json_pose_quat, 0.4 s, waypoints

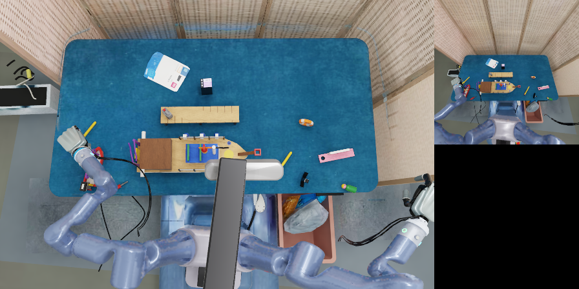R 249 -601 359, 53 24 -81, 77 -54 34, 38, tips -34 81 132, -33 139 133, -28 83 92, -42 84 79, -72 98 93. L 374 540 126, 15 -19 -97, 71 71 -3, 28, tips 17 82 123, 14 132 126, 15 85 84, 29 85 71, 58 99 87. Camera 167 9 1422, 17 1 -99, 6 -100 0
{"right": {"position": [0.249, -0.601, 0.359], "rotation": [0.031, 0.824, 0.476, 0.304], "gripper": 0.038, "thumb": [-0.034, 0.081, 0.132], "index": [-0.033, 0.139, 0.133], "middle": [-0.028, 0.083, 0.092], "ring": [-0.042, 0.084, 0.079], "little": [-0.072, 0.098, 0.093]}, "left": {"position": [0.374, 0.540, 0.126], "rotation": [0.108, 0.378, 0.918, -0.060], "gripper": 0.028, "thumb": [0.017, 0.082, 0.123], "index": [0.014, 0.132, 0.126], "middle": [0.015, 0.085, 0.084], "ring": [0.029, 0.085, 0.071], "little": [0.058, 0.099, 0.087]}}

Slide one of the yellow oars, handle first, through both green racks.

{"right": {"position": [0.249, -0.600, 0.359], "gripper": 0.043, "little": [-0.072, 0.097, 0.093]}, "left": {"position": [0.367, 0.630, 0.058], "rotation": [0.042, 0.288, 0.956, -0.015], "gripper": 0.032, "thumb": [0.016, 0.082, 0.123], "index": [0.014, 0.131, 0.126]}}
